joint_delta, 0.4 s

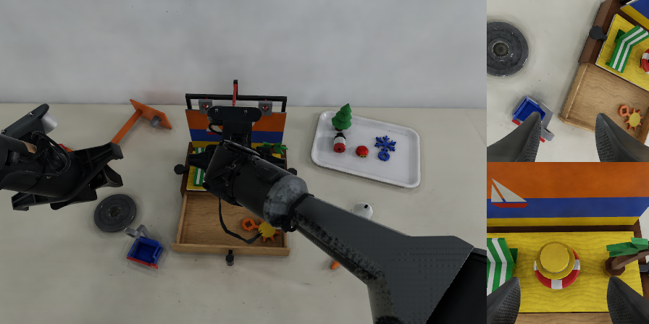R joints 46 120 -94 -39 45 70, 436 4 152, 63 1 -77, -1 -100 -2, 64. L joints -9 82 -64 -13 54 -26, 329 214 217, 36 -23 -90, 34 -87 36, 42. Camera 91 -20 628, 58 2 -81, 4 -100 0

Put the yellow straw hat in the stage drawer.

R503543465482502518499 L553456518516506623501
